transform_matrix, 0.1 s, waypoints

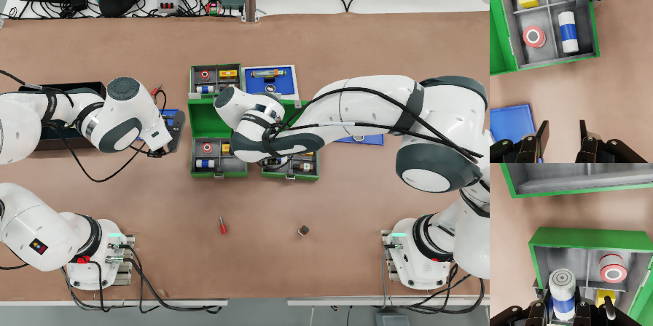R 268 -79 79, -16 -46 -87, 99 -9 -13, 27. L 293 306 133, 2 1 -100, -99 16 -2, 39. Camera -99 25 1034, 35 1 -94, 0 -100 -1
right matrix: 0.020 0.987 -0.157 0.268 0.882 -0.092 -0.463 -0.079 -0.471 -0.130 -0.872 0.079; gripper: 0.027
left matrix: -0.164 -0.986 0.023 0.293 -0.986 0.164 0.008 0.306 -0.011 -0.022 -1.000 0.133; gripper: 0.039

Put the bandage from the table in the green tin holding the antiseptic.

right matrix: 0.020 0.988 -0.152 0.269 0.881 -0.089 -0.464 -0.080 -0.472 -0.125 -0.873 0.080; gripper: 0.000
left matrix: -0.162 -0.987 0.010 0.296 -0.987 0.162 -0.003 0.298 0.001 -0.010 -1.000 0.134
